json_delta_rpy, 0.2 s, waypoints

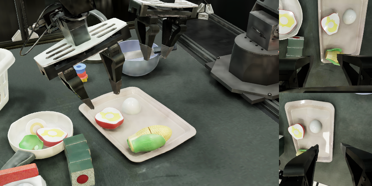R 20 -211 116, -1 22 -97, 23 -95 -22, 39. L -81 -63 112, 2 -27 -96, 18 -95 27, 43. Camera -588 90 446, 78 -34 -53, -40 -92 0

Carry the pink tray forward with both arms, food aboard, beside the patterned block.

{"right": {"position": {"x": 0.2, "y": -0.4, "z": 1.6}, "rotation": {"roll": -1.1, "pitch": 1.5, "yaw": -0.5}, "grip": 0.75}, "left": {"position": {"x": -4.3, "y": -6.4, "z": 6.8}, "rotation": {"roll": 2.1, "pitch": -0.6, "yaw": 3.1}, "grip": 0.83}}
